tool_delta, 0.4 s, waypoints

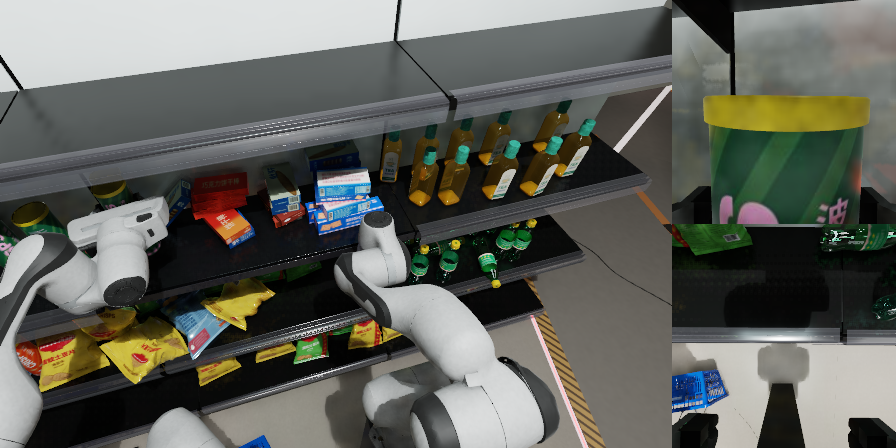R 95 934 589, -1 100 1, 97 0 25, 70. L -513 608 600, -43 8 90, 90 -1 43, 66. Camera 1248, 0 75 66, 100 1 0

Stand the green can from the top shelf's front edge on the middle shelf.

R499582393496549516496 L501595360510500499494
